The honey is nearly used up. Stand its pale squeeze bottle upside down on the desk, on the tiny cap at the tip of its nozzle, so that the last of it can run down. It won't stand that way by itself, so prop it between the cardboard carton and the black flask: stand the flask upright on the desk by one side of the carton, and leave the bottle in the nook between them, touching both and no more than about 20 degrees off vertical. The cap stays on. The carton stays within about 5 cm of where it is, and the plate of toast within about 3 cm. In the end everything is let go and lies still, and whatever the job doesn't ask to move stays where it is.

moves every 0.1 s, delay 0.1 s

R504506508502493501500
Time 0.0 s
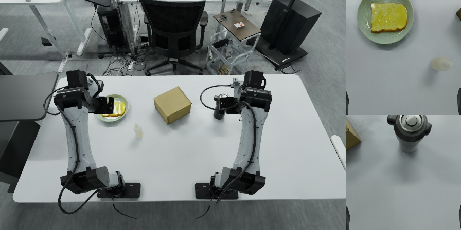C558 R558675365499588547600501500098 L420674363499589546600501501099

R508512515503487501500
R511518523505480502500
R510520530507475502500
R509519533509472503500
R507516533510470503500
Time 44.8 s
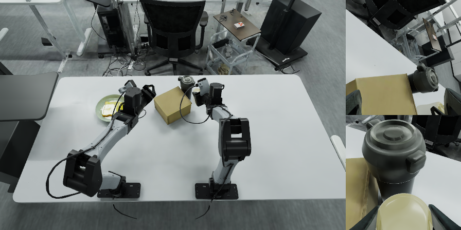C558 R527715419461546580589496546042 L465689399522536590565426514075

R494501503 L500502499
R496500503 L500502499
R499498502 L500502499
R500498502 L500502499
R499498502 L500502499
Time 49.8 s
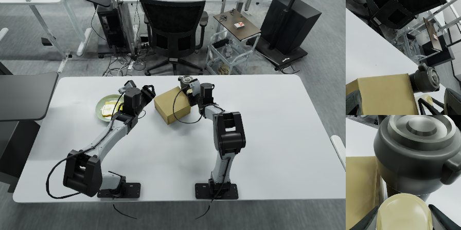C558 R519721422463549579588492547042 L465689399523537590566426514075

R502504498
R501504498
R501504498
R501504498
R501504498
R501504498
R501504498498500499521
R501504498498500500521
R501504498498500500513
R500502498
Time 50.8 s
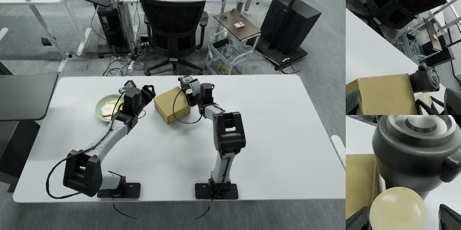C558 R519722422463550579588492546062 L465689399523537590566426514075

R500502499
hold
R503495494
R505490488
R508484483
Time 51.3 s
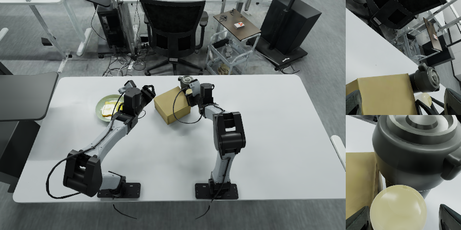C558 R519722422463551578588492546062 L465689399523537590566426514075

R510477479
R511474475
R512477473
R516478466
R517477460
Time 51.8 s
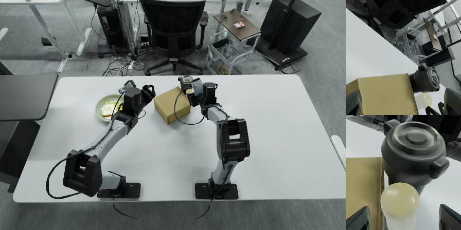C558 R521713416464549579588491546062 L465689399523537590566426514075

R517476458
R516476459
R512485466497499501500
R509495471496498501500
R504504479495498501500
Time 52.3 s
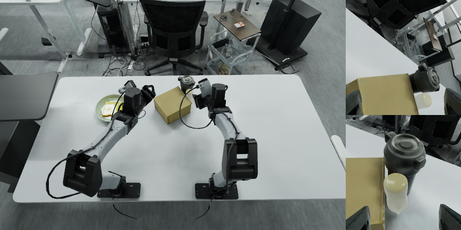C558 R528701405465547581589489545062 L465689399523537590566426514075

R503508484495498501500
R501507488496499501500
R502505490
R502503491
R502502491
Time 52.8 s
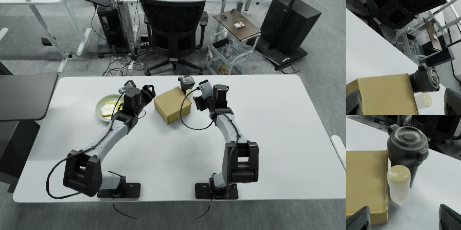C558 R528702402464551578588491546062 L465689399523537590566426514075

R502502492
R502502492
R502501492
R502501492
R502501492
R502501492
R502501492
R501501493
R500501495
R500501498
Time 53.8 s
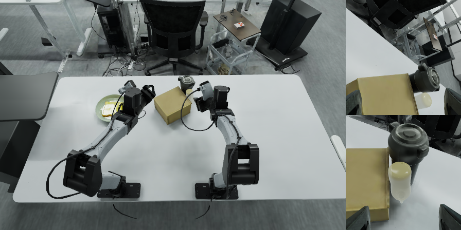C558 R529702401464551578588491546062 L465689399523537590566426514075

hold
hold
hold
hold
hold
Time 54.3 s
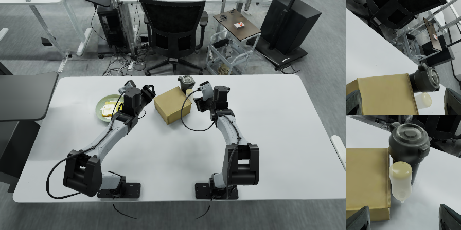C558 R529702400463551578588492547062 L465689399523537590566426514075

hold
hold
hold
hold
hold
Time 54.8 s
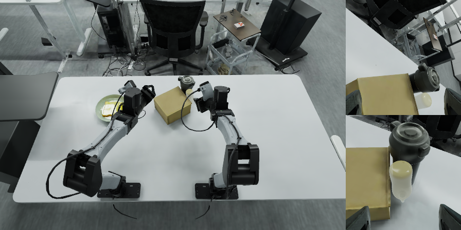C558 R529702400463551578588492547062 L465689399523537590566426514075

hold
hold
hold
hold
hold
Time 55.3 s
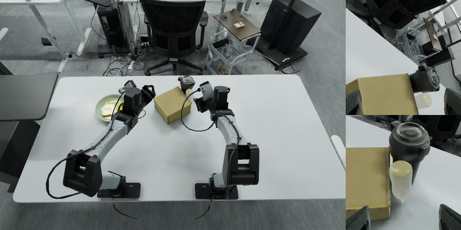C558 R529703400463551578588492547062 L465689399523537590566426514075

done
